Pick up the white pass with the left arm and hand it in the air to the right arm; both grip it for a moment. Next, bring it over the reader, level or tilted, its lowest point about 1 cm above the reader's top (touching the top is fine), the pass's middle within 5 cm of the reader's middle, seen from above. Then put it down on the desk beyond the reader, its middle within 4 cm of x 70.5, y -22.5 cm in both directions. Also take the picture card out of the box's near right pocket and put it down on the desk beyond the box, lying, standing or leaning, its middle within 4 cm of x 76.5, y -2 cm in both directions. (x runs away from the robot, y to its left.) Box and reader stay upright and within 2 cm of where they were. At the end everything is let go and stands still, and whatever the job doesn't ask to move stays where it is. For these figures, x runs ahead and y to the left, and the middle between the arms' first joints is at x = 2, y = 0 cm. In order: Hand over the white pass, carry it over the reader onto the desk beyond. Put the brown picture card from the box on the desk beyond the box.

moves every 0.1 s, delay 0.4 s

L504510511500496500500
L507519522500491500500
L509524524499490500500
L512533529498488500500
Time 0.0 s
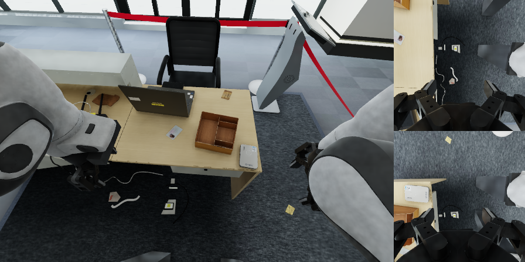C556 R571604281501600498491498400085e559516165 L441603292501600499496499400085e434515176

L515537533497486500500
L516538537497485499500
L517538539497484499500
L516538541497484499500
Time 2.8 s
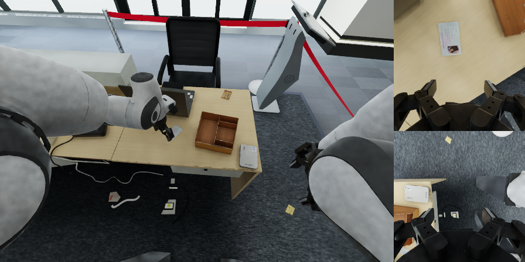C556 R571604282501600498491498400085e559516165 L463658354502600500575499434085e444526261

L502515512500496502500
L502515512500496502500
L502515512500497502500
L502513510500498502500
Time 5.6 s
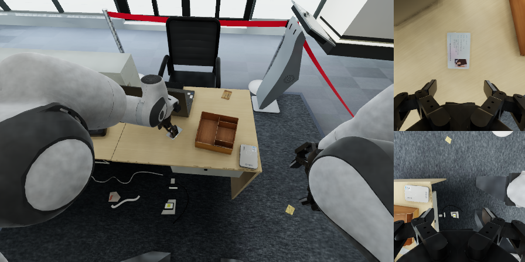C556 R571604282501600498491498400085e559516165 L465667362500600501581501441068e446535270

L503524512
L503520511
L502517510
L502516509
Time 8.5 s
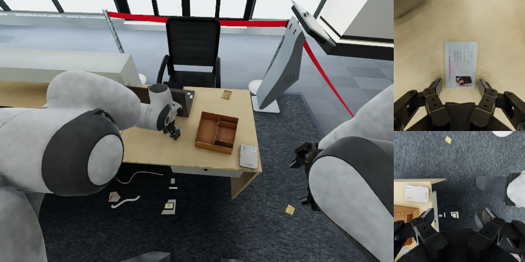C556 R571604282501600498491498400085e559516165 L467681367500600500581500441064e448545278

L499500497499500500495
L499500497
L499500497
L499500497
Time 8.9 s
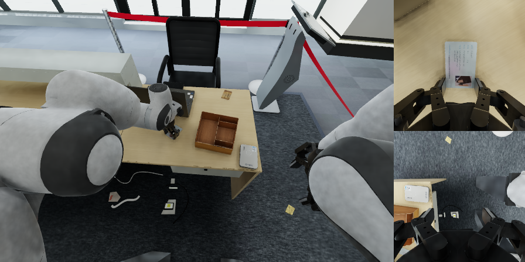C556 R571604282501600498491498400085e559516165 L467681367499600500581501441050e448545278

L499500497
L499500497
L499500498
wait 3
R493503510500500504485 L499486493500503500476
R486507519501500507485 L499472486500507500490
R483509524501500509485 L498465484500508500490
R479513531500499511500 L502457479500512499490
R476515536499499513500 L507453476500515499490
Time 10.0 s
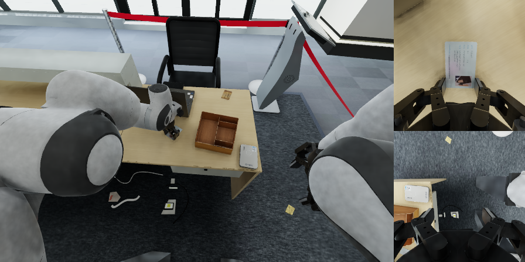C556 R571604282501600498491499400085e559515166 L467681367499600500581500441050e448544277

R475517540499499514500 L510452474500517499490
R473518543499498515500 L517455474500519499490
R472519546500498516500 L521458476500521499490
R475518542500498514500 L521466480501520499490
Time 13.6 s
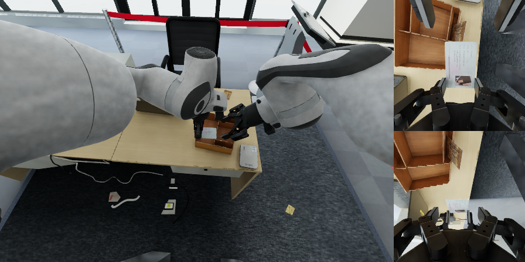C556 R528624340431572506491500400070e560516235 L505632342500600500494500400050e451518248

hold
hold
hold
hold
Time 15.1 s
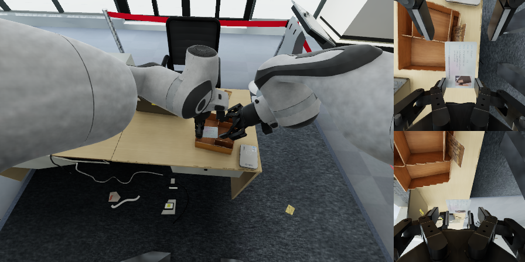C556 R526625341429570505492499400070e560516237 L506631342500600501491501400050e451518248

R493517503501502497500
R493516503501501497500
R492516503501501497500
R494515502
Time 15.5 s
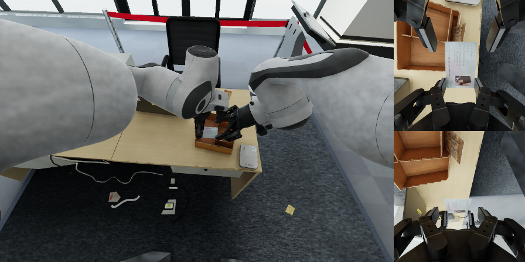C556 R522627341428570505492499400070e559517238 L506631342500600501491501400050e451518248

R496513502
R498511502
R500510502
R500509503
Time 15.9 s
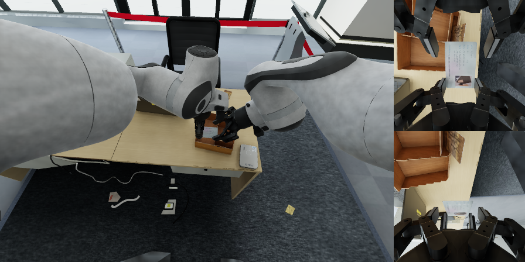C556 R520629341429570505492499400070e559518239 L506631342500600501491501400050e451518248

R500508501
R499506500
R500503500
hold
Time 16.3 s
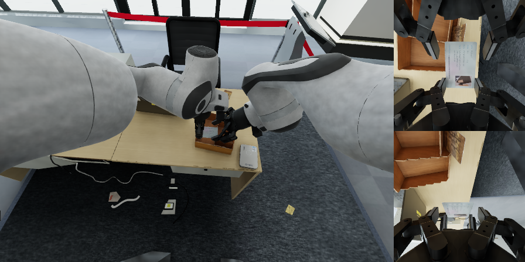C556 R519630341429570506491500400070e558518240 L506631342500600501491501400050e451518248

R502499500
R502498500
hold
hold
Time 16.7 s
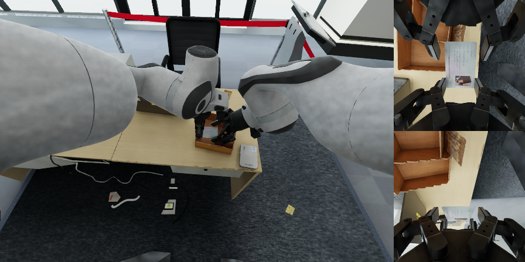C556 R519632342431572506491500400070e558518240 L506631342500600501491501400050e451518248

R499498500
R499498500
hold
hold
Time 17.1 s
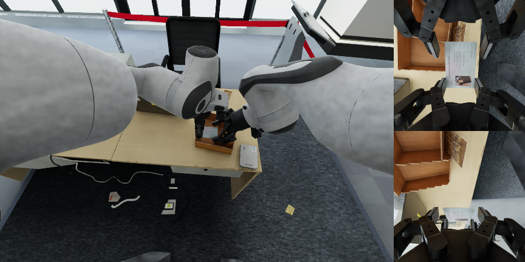C556 R519632342431572507491500400070e558518240 L506631342500600501491501400050e451518248

hold
R499498500500500501460
R499498500500500501460
R500498500500500501460
R500499499500500500467
R500499500500500500471
R500499500500500500471
R500499500500500500471
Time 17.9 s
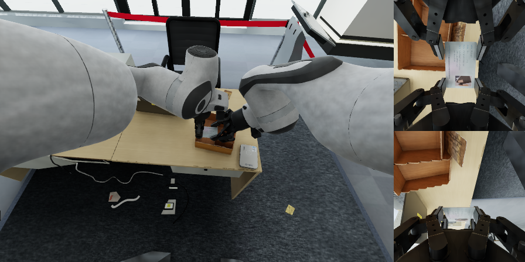C556 R519632342430571507490500400052e558518240 L506631342500600501491501400050e451518248

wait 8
L501500499499500500535
L501500499499500500535
L500500499499500500535
L499500500500500500526
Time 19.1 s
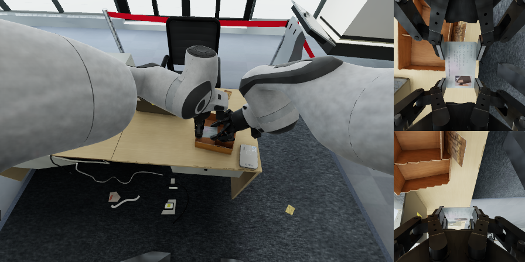C556 R519632342430571507491500400050e558518240 L506631342500600501491501400050e451518248

L484495500500500501512
R501502499 L469491499
R501502499 L465490499
R514504497499500499490 L455485496
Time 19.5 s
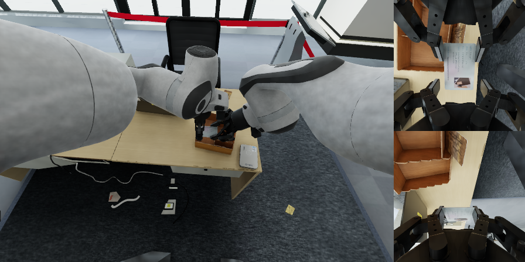C556 R519631342430571507491501400050e558518240 L506631342501600501492501400079e451518248

R528506496499500498490 L450482491
R539508494499500497490 L448481488
R549510492499499495490 L449481482
R552510490499498495490 L452481477
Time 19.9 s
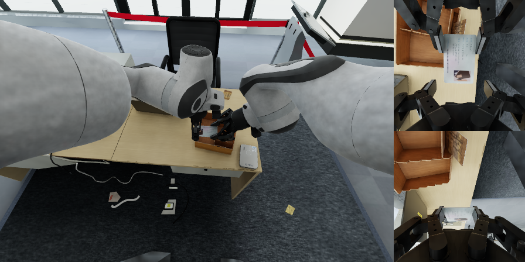C556 R519631342430571507490501400050e558518240 L500630342501600500493500400085e449517246

R552510489499497495490 L455482474
R539508490499497496490 L464485478
R539508490499497496490 L465486476
R540509490499497495490 L464486475
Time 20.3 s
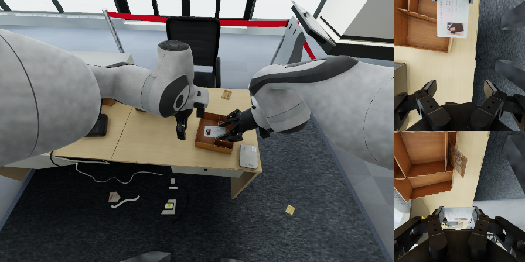C556 R531633342433574508488500401050e560518240 L487626339501600500493500400085e446514239

R545510489499497495490 L461485473
R538508491499497496490 L466487477
R540510491499497496490 L464486476
R542512492499497495490 L463485475
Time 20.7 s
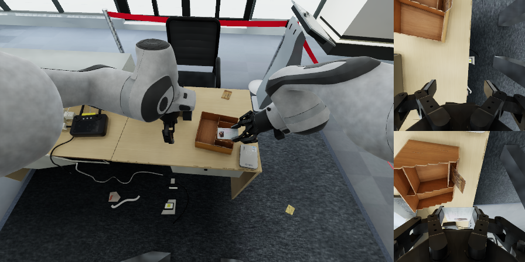C556 R544634340435576507489500401050e563518240 L478623333500600500493500400085e444511230

R546514492499497494490 L460485472
R538513494499497495490 L466486477
R537520494499497493490 L465486475
R537527494498497491490 L464485474
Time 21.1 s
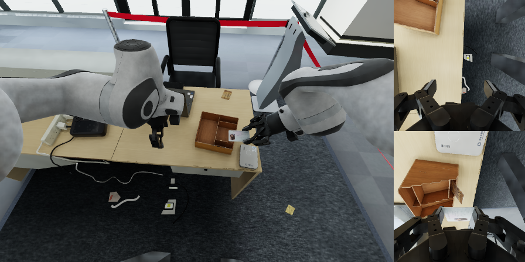C556 R555636338438578507489500401050e566518240 L470620327500600500493500400085e442509222

R540534495498497489490 L461485472
R533531498499497490490 L468487477
R526539499499497490490 L478490484
R519546500499497490490 L487493490
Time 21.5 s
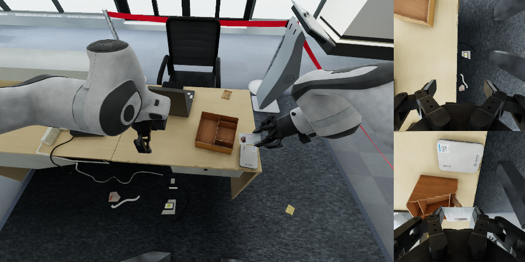C556 R566638336442581507489500401050e568519241 L461617321500600500493500400085e441508213

R516552500499497489490 L493496494
R512547500499497491490 L494498496
R506543500499497493490 L495498497
R502537501500497495490 L495498498
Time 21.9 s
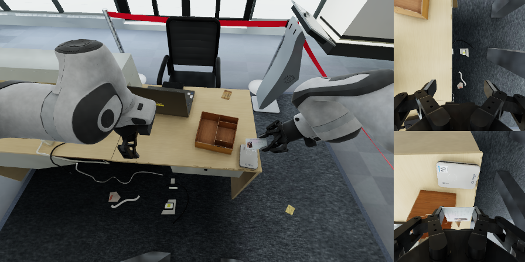C556 R574646335448585506489500401050e568521244 L454614316500600500493500400085e440508206

R500532504501498496490 L495497498
R499528505501498497490 L495497498
R499524506 L497498498
R500521507 L499499499
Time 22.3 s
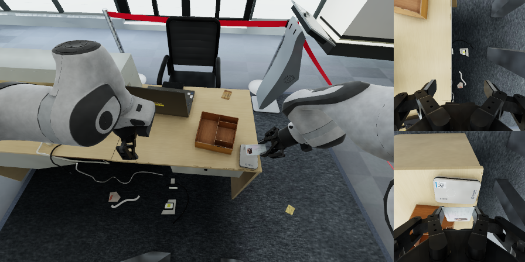C556 R576657334453588504490499401050e568524249 L454615316500600500493500400085e440508205

R501519508
R501518508
R501518508
R501519508
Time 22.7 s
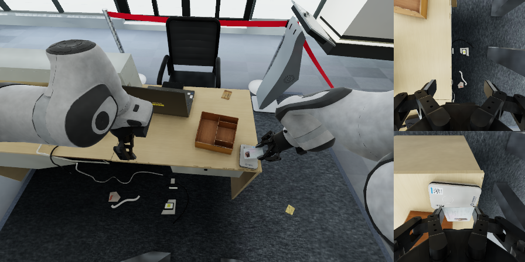C556 R574664333454589502491498400050e568527252 L453614315500600501492501400085e440508204

R502517508
R503514508
R504511508
R504509508
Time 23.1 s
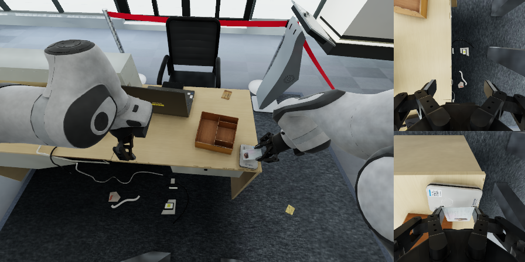C556 R574666333454589502491498400050e568528254 L453614315500600501492501400085e440508204

R504508508
R503508507
R502507504
R501504502
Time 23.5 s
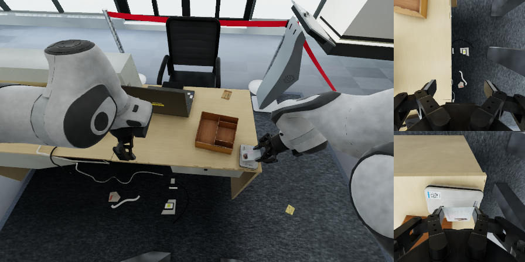C556 R574668333454589503492498400050e568529255 L453614315500600501492501400085e440508204

R500502501
hold
R499497500
R499497499
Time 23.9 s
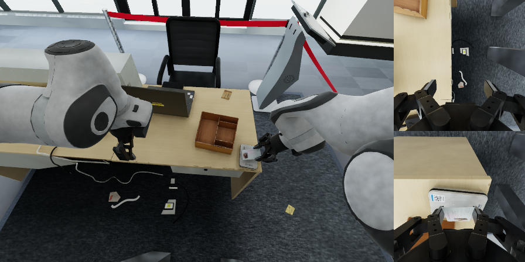C556 R575670335455589503492500400050e568530256 L453614315500600501492501400085e440508204

R499498499
R499498499
R499498499
R499498499
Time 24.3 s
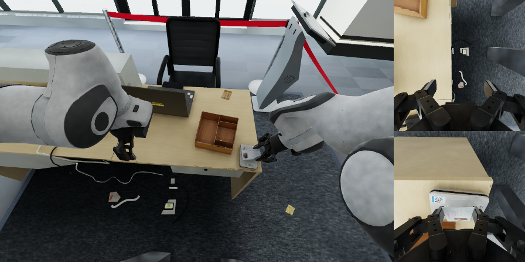C556 R575670335455589503492500400050e568531257 L453614315500600501492501400085e440508204

R499498499
R499498499
R499498498
R500498498
R501492513
R502487527
R502485534
R502489541499500503490
R503498544497500504490
R505507547496499504490
R507513537496499503490
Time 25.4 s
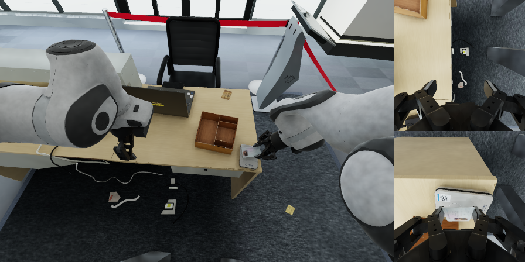C556 R575667340455589506491503400050e568531257 L453614315500600501492501400085e440508204

R509517538496499503490
R509518540495499504490
R508515543496499505490
R508513538496499504490
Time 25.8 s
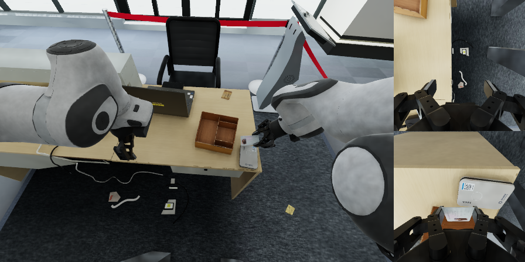C556 R574663352452587508491504401050e568534260 L453614315500600501492501400085e440508204

R508520528496498503490
R507526519496498501490
R506529512496499501490
R505528508495499501490
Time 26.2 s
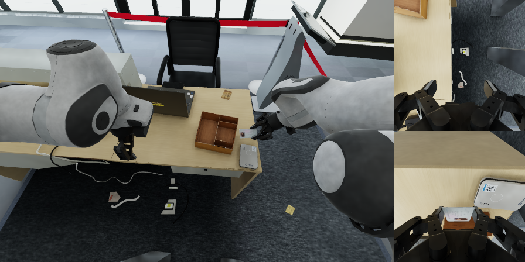C556 R574665363449585508490504401050e571542266 L453614315500600501492501400085e440508204

R505524506496499501490
R505519506496499500490
R505516505496499500490
R505514505496499500490
